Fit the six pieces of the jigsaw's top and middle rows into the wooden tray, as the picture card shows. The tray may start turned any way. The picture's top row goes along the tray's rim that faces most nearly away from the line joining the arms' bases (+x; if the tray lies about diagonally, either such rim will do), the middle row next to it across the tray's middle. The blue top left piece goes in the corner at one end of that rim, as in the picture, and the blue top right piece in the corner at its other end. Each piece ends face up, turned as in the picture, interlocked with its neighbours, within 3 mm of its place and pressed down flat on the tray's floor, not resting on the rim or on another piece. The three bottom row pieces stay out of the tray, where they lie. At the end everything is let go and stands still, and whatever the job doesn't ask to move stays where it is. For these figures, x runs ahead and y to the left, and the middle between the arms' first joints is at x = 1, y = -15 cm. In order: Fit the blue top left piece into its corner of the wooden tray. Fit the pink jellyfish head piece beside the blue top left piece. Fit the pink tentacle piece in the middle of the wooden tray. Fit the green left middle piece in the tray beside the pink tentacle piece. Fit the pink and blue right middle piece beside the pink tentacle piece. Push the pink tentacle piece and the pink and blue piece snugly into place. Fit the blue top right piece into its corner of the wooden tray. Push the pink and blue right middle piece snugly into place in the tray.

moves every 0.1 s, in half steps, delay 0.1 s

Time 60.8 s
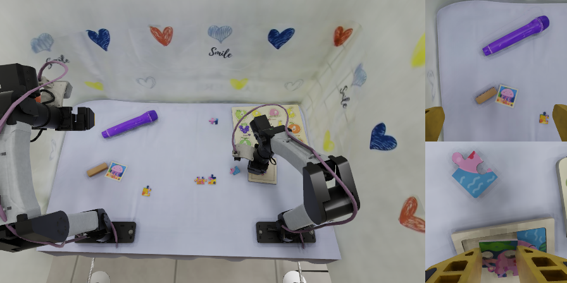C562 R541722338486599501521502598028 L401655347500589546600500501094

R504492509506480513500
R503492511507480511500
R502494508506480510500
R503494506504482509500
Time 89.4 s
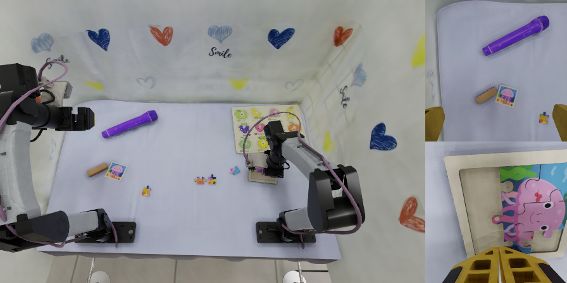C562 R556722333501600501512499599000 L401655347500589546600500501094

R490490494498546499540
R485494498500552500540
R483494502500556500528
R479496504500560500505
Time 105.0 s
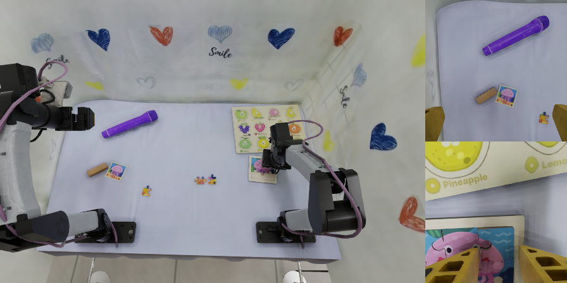C562 R561726344502598521600500491013 L401655347500589546600500501094

R489490519460500505488
R488498509453500505500
R493504489461500503500
R497504482473500503500
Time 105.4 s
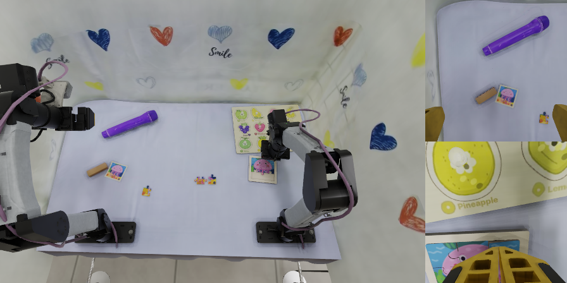C562 R559725350501600505600499491000 L401655347500589546600500501094

R500502477483500502500
R499502486490500501500
R500502496495500501500
hold
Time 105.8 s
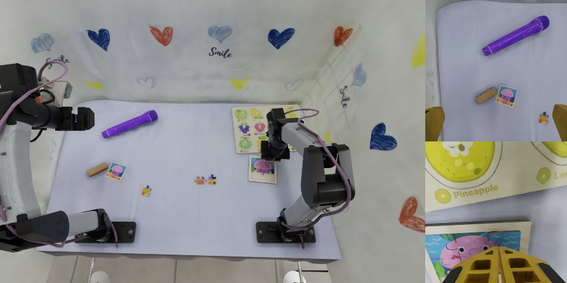C562 R559725347501600500600499491000 L401655347500589546600500501094

R499506502
R499512502
R499514502
R501516503
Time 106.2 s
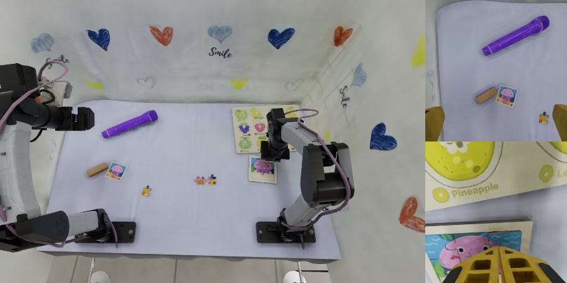C562 R559726346501600498600499491000 L401655347500589546600500501094

R500520504
R501522503
R501520498
R500516496
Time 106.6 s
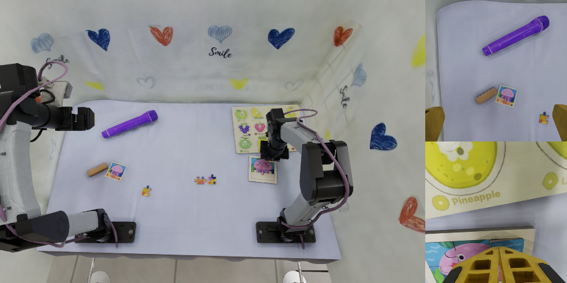C562 R559727347500600499600499491000 L401655347500589546600500501094

R501512494
R500512496
R501512494
R501512494
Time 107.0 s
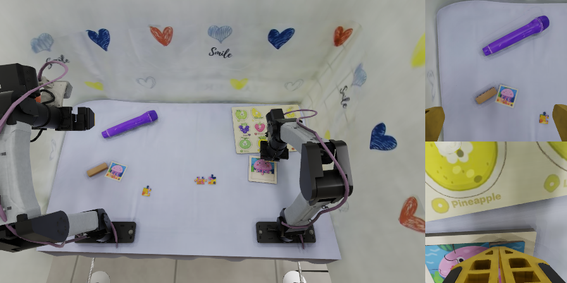C562 R559728348500600499600500491000 L401655347500589546600500501094

R501510494
R500506496
R501506494
R501506494
R501506494
R501506494
R501506494
R502506492
R502506492
R501506491
R501490491
R501476491
R501476494498500499540
R500476496498500499540
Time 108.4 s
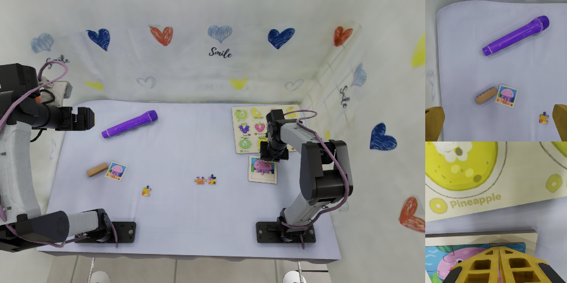C562 R559728347500600499600500491015 L401655347500589546600500501094

R499478497498500499530
R500478504503500499506
R499478509
R499478511
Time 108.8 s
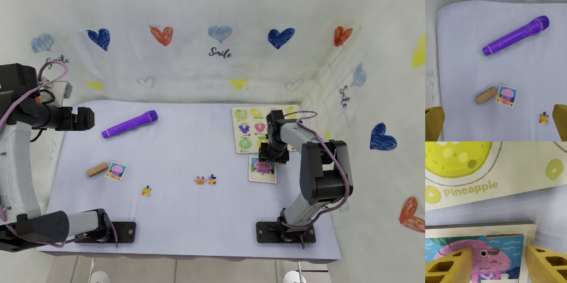C562 R559728345500600496600499491044 L401655347500589546600500501094

R498478512
R498482512506500501500
R498488508
R499496502
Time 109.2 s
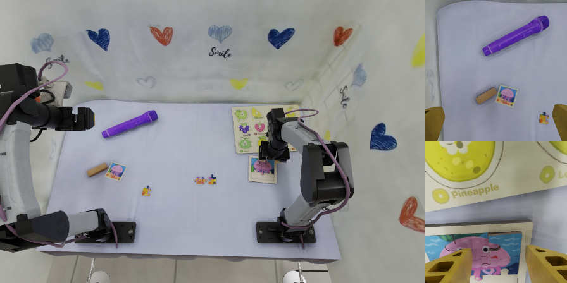C562 R559725347500600498600500491044 L401655347500589546600500501094

hold
hold
hold
hold
R498492483500502500460
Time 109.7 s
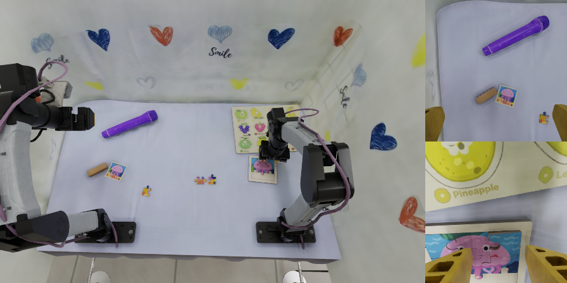C562 R559725347500600498600500491044 L401655347500589546600500501094

R495482465500502500460
R494486446500504500477
R496498435
R495510437492504498500
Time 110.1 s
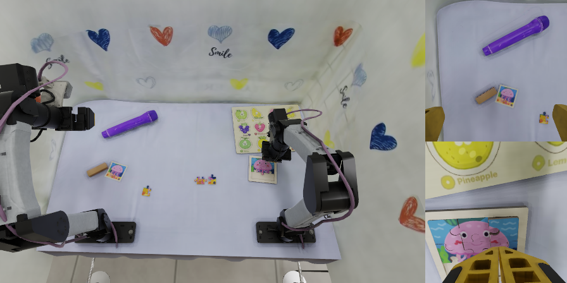C562 R559721342500600502600500490000 L401655347500589546600500501094

R495514449491504499500
R496514463494504499500
R499516469496504500500
R497518473
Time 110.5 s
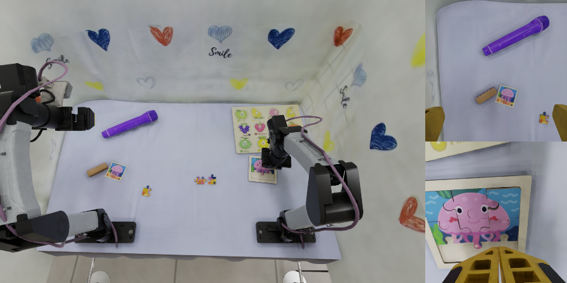C562 R558722337500600500599500490000 L401655347500589546600500501094

R499522474
R497522477
R498522480
R496518484
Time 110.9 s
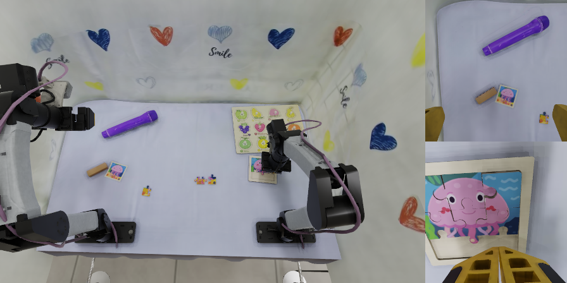C562 R558724334500600499599500489000 L401655347500589546600500501094

R497516489
R498512492
R500510493
R500510493
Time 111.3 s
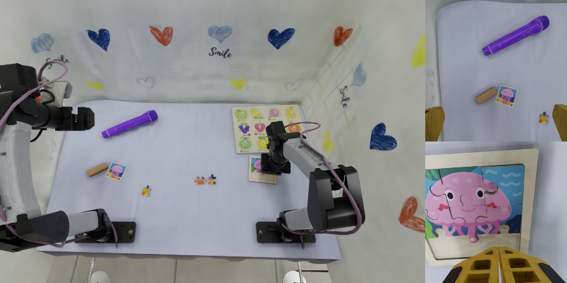C562 R558724333500600499599500489000 L401655347500589546600500501094

R500510493
R498512492
R500510493
R500506496
